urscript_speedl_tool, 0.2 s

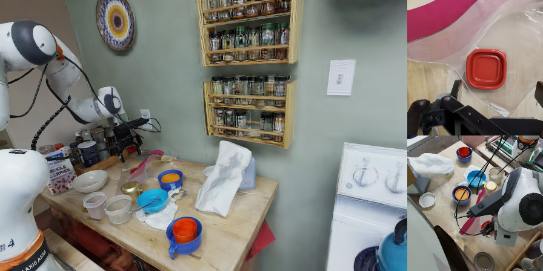R -386 469 958, 19 97 -16, -63 0 -77, 88. Camera 546, -3 37 93, 100 8 0

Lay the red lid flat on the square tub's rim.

speedl(in_tool([0.002, -0.001, 0.001, 0.00, 0.00, 0.00]), a=5)
rq_move(0)
